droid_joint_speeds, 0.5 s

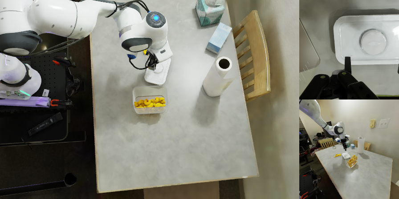R joints -10 26 12 -108 -11 134 29, 636 -4 151, 1 -4 -100, 41 91 -3, 62. Camera 561 -501 1379, 2 25 -97, 99 -10 0

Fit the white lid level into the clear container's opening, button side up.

[-0.01, 0.06, 0.02, 0.05, 0.02, -0.01, -0.09, 0.29]
